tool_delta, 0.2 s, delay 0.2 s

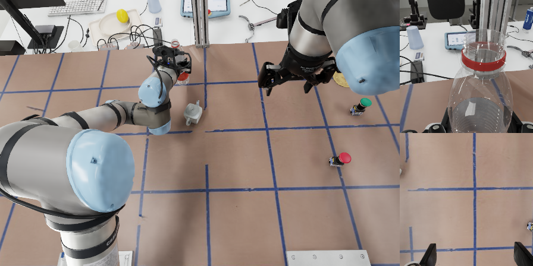R 188 454 312, 4 100 7, 100 -4 1, 88. L -121 662 622, 14 48 87, 99 0 -16, 60. Camera 810, -5 91 41, 100 5 0

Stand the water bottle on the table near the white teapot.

L494499503500500500499
